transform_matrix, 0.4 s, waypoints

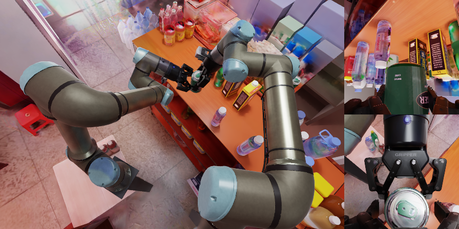R 562 153 1095, -11 36 -93, 95 30 0, 87. L 562 150 1055, 28 -86 -43, 95 31 0, 64. Camera 63 12 1793, 36 20 -91, 49 -87 0
right matrix: -0.283 0.953 -0.110 0.562 0.884 0.304 0.356 0.153 0.373 0.004 -0.928 1.095; gripper: 0.087
left matrix: -0.135 0.951 0.277 0.562 0.405 0.308 -0.861 0.150 -0.904 -0.004 -0.426 1.055; gripper: 0.064

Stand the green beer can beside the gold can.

right matrix: -0.279 0.953 -0.116 0.565 0.885 0.302 0.355 0.135 0.374 -0.004 -0.927 1.139; gripper: 0.088
left matrix: -0.134 0.952 0.275 0.562 0.404 0.306 -0.862 0.150 -0.905 -0.005 -0.425 1.055; gripper: 0.024
